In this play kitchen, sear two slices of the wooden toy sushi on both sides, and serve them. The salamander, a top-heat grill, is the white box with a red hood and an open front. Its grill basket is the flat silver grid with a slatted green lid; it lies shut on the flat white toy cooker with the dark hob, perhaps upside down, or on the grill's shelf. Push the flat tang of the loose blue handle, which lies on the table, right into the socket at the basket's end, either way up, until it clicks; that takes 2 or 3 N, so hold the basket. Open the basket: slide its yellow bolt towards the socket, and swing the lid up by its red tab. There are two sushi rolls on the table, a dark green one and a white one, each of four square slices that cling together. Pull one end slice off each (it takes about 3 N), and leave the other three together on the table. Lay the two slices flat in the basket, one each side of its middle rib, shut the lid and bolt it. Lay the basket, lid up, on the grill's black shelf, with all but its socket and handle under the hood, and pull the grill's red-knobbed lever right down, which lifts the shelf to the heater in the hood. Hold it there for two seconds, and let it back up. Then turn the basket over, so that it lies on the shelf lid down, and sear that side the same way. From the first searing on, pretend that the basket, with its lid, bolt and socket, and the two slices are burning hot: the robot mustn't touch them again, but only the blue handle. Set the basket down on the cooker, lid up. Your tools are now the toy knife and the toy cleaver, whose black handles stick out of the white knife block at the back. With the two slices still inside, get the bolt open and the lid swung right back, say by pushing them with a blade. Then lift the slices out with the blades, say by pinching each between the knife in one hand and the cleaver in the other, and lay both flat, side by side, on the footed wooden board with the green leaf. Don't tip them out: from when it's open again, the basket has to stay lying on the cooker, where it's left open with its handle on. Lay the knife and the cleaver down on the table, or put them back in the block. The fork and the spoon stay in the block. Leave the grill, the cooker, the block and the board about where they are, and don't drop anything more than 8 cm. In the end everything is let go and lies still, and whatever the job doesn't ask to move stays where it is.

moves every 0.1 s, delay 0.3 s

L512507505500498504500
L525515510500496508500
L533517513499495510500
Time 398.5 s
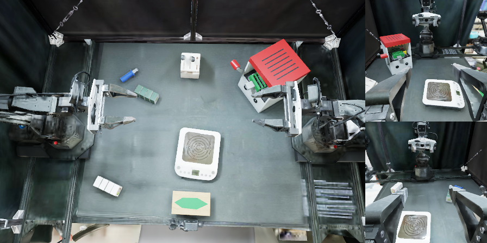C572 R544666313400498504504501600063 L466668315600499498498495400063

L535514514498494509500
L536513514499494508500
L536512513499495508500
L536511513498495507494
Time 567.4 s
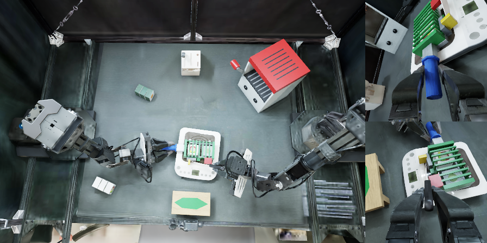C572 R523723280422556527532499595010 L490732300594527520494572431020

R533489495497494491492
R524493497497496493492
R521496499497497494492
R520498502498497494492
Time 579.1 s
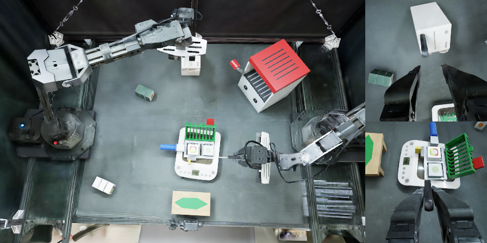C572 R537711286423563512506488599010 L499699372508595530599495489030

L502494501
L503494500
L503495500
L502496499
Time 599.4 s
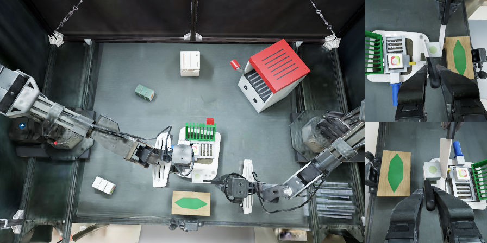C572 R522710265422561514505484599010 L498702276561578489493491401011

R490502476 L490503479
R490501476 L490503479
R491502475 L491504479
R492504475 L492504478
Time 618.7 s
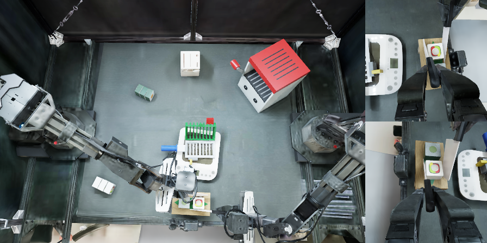C572 R524718244424563514505484599010 L501711259561577481488485402011

hold
hold
hold
hold
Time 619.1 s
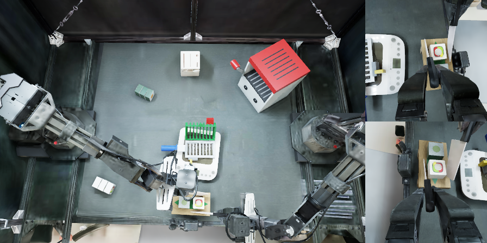C572 R524718243424563513503484599010 L501711260561577482489486402011

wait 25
R500485501 L499486500
R499472501 L499471499
R503461503500498502492 L495460500497500498491
R507457504501496504492 L491457501493500496491
R520469511506488508492 L473472506484499494491
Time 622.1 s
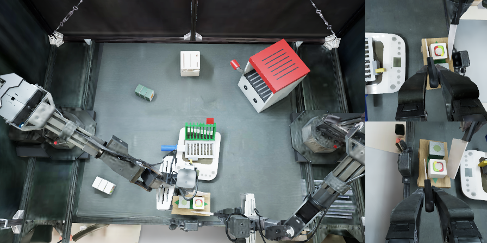C572 R525717242424564513502482598010 L501710261560578483490486402010

R533484520512481510492 L457489513477497492491
R541501524517476510492 L448508517476495491491
R543511526519474509492 L446519517477494491491
R542524527520473507492 L447531515480494495491
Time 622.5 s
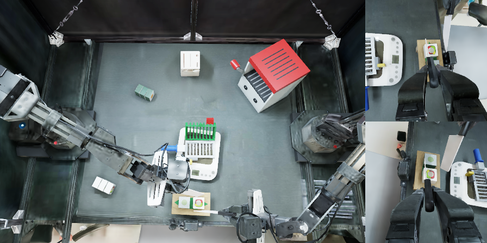C572 R528706245419558509494477597010 L495699262564573474491474404010

R542532526521472505492 L450537514482494498491
R539539526521474502492 L454543513486495501491
R537543525522475500492 L457545512488496503491
R528542519517482499492 L467542507492498503491
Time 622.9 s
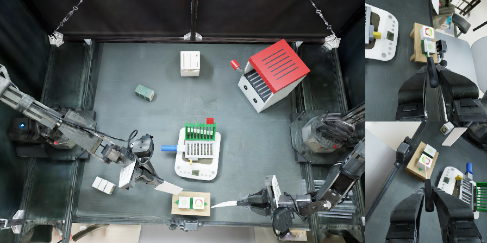C572 R543710252413549494468454583010 L476706268572557461495449414010

R520540515512488498492 L477539504496499503491
R512537511508494498492 L486536501
R506533510505498499492 L492534499
R504522508503499500492 L495522499
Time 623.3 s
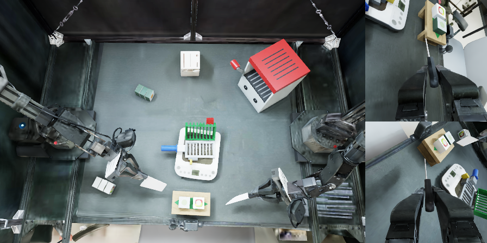C572 R554723258416551482449438560010 L463719272574553458501437423010

R503512508 L496513499
R504510509503500499514 L494513500501501501514
R506510509502501499511 L492517501501502501510
R508512510502501499526 L491519501501502501525
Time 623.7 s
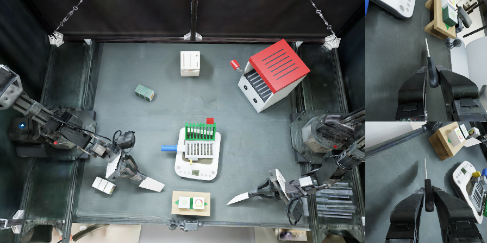C572 R555731258417552480447436556010 L462727273574553457502435424010

R508513510502501499519 L492519502502501501518
R507513510502501499529 L492520503502501502529
R507512509502501499520 L491521504502501502521
R505509510502501499510 L492515502502501501511
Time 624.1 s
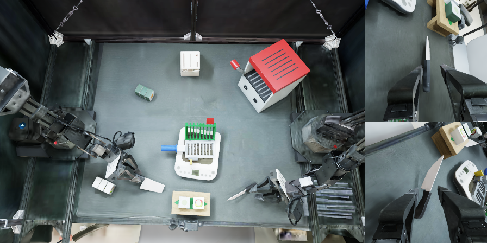C572 R557733258417552480446436555032 L461730273573552457501435424031

R504507510 L494510502
R513502513 L487505506
R523500515 L478502510
R530493515 L473497513
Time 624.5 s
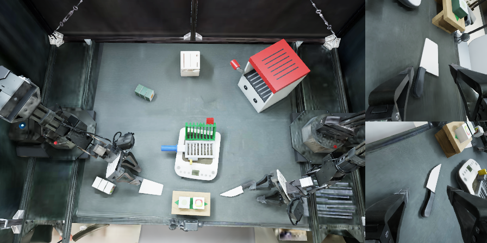C572 R558735258417552479446436555056 L460734273573552457502435424056

R530488515 L472495514
R524477516 L476490511
R516467515 L480485509
R510457514501504500500 L484477507502501502500
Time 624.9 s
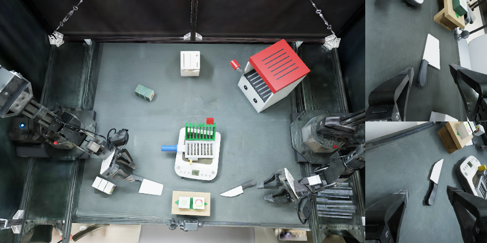C572 R565733259418553479445436554056 L454733277574552457502435424056

R508451513500504500500 L487471505502502503500
R505468508499503499500 L490467503502502502500
R502486504499503498500 L494464503
R500499503 L497477503
